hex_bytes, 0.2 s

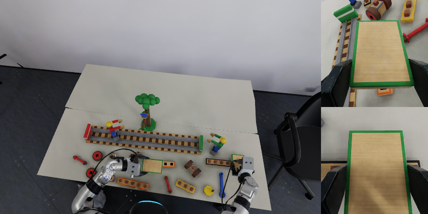R 416 1032 249, 9 68 73, 99 0 -11, 63. L -53 958 224, 86 49 13, -11 42 -90, 63. Camera 1073, 1 87 49, 100 -1 0

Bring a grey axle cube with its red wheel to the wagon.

7FC800810801805808BC1800800800800800800B9C
